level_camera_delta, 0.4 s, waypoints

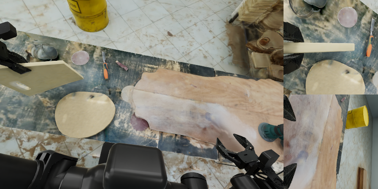R 488 677 52, -18 56 81, 98 1 21, 95. L -487 611 341, 20 98 8, 41 -1 -91, 23. Camera 869, 9 93 35, 100 -10 0

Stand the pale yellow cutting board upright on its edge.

L481500515501491500477
